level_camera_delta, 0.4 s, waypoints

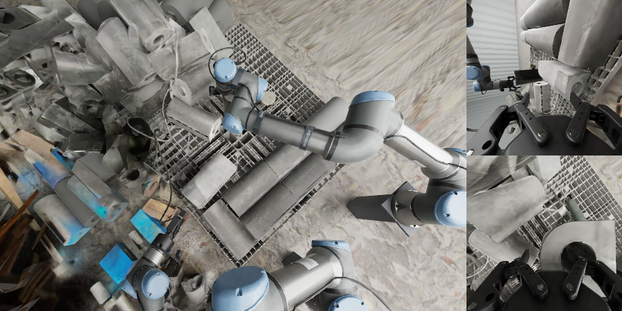R -28 968 520, -2 97 23, 99 -1 10, 87. L -201 975 -34, 45 46 77, -24 89 -39, 88. Camera 1204, 1 97 22, 100 -1 0

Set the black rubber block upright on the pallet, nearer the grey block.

R500500500500500500460 L499500500500501500500
